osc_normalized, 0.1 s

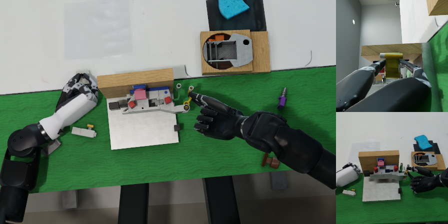R 489 -45 96, 56 83 1, -4 4 -100, 23, tips 6 96 172, 8 139 186, -6 94 121, -25 98 124, -43 98 120. L 566 224 34, 97 2 -26, 2 -100 2, 6, tips 5 121 161, 5 155 166, 14 113 108, 34 116 106, 51 119 104. Camera 306 23 1218, 13 -1 -99, -5 -100 0

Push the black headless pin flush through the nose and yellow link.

[-0.004, 0.003, 0.002, -0.010, -0.007, 0.003, 1.00, 0.000, 0.000, 0.000, 0.000, 0.000, 0.000, 0.000, 0.000, 0.000, 0.000, 0.000, 0.000, 0.000, 0.000, 0.000, 0.000, 0.000, 0.000, 0.000, 0.000, 0.000, 1.00, 0.000, 0.000, 0.000, 0.000, 0.000, 0.000, 0.000, 0.000, 0.000, 0.000, 0.000, 0.000, 0.000, 0.000, 0.000]
